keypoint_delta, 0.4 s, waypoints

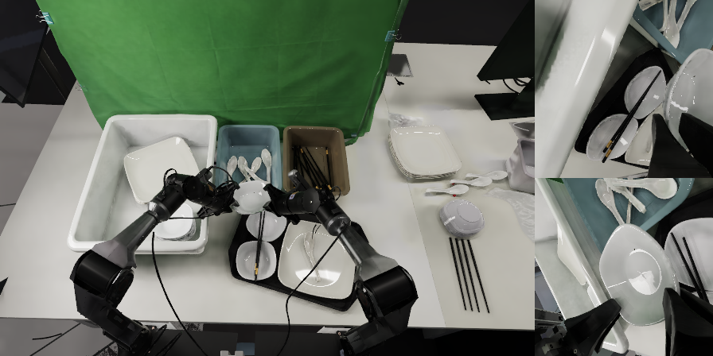R 27 864 465, -53 78 34, 62 63 -46, 4. L -84 864 466, 44 86 24, 74 -51 45, 22. Camera 1039, 2 84 55, 100 -3 0

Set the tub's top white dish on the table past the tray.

R501499501503503500497497504 L476472492505495504499501499
